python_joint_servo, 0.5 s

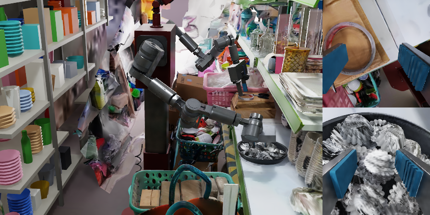R joints 152 -66 30 25 -69 70 -102, 501 -281 40, 19 69 -70, 98 -15 12, 45. L joints -137 -99 146 -91 -23 112 -39, 447 138 162, 29 -3 -96, -42 -90 -10, 62. Torso joints 360. Base. Camera 249 -1894 792, -12 93 -34, 99 13 0
right.servo_j([2.651, -1.146, 0.528, 0.440, -1.206, 1.216, -1.782])
right.gripper.move(0.045)
left.servo_j([-2.393, -1.728, 2.554, -1.590, -0.405, 1.963, -0.673])
left.gripper.move(0.062)
torso.move(0.360)
base.move(0.000, 0.000, 0.000)

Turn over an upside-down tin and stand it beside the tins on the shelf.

right.servo_j([2.653, -1.133, 0.529, 0.473, -1.215, 1.222, -1.749])
right.gripper.move(0.041)
